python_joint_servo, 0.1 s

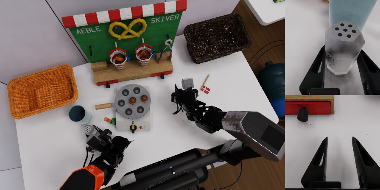R joints 30 100 -30 -33 -32 21, 354 -226 51, 86 -14 -49, -16 -99 0, 34. L joints -48 107 -21 -41 72 -48, 293 226 38, 85 45 -27, 47 -88 2, 40. Camera 158 28 845, 26 -9 -96, -33 -95 0
right.servo_j([0.528, 1.739, -0.530, -0.569, -0.556, 0.358])
right.gripper.move(0.034)
left.servo_j([-0.842, 1.875, -0.370, -0.715, 1.254, -0.837])
left.gripper.move(0.040)

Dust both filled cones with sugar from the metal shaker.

right.gripper.move(0.033)
left.servo_j([-0.843, 1.881, -0.370, -0.701, 1.263, -0.846])
left.gripper.move(0.000)
